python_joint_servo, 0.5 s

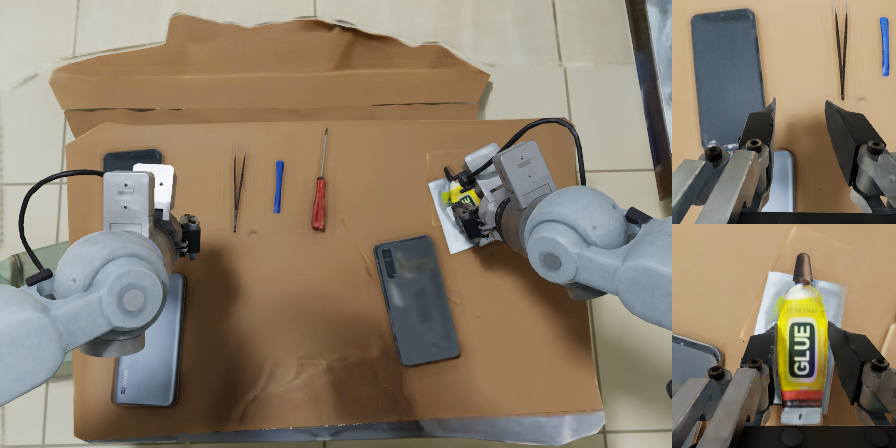R joints 14 33 -75 102 100 -27 30, 522 -207 31, 47 17 -87, 35 -94 1, 32. L joints -25 -39 77 -111 -124 19 -53, 519 150 112, 49 -9 -87, -19 -98 0, 31. Camera 118 16 1211, 32 -4 -95, -14 -99 0
right.servo_j([0.238, 0.575, -1.305, 1.778, 1.753, -0.463, 0.521])
right.gripper.move(0.032)
left.servo_j([-0.442, -0.676, 1.340, -1.940, -2.158, 0.333, -0.916])
left.gripper.move(0.031)

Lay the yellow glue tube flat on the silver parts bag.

right.servo_j([0.252, 0.606, -1.359, 1.763, 1.776, -0.406, 0.537])
right.gripper.move(0.024)
